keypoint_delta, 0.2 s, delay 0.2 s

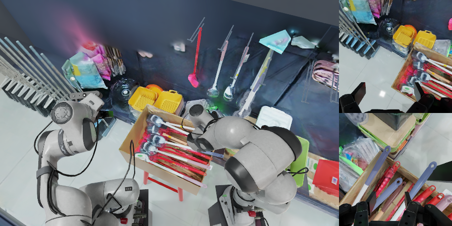R 197 1143 517, 27 96 7, 19 2 -98, 55. L -349 843 488, -1 88 48, 100 -3 8, 88. Camera 1988, -2 86 51, 100 2 0

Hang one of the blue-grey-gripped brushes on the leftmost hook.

R476530472514501483475503490
